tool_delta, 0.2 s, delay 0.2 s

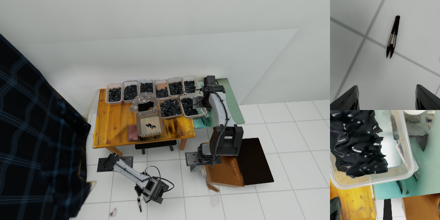R 213 797 469, 1 97 25, 100 0 -3, 97. L -197 1265 12, -16 91 -39, -79 -35 -50, 56. Camera 1428, -2 87 49, 100 2 0

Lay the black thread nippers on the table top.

R500500500500500500501 L499533599500505550499
